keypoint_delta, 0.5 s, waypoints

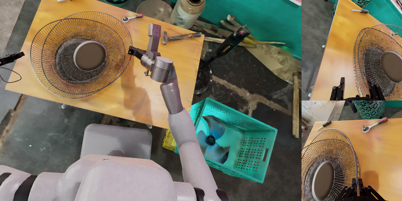R 61 878 397, -40 69 61, 89 44 9, 4. L -437 920 346, 46 61 65, 82 -57 -5, 47. Camera 1039, 17 97 17, 99 -17 0

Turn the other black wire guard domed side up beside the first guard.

R497376489531514506525503506 L500500500496503500503498500
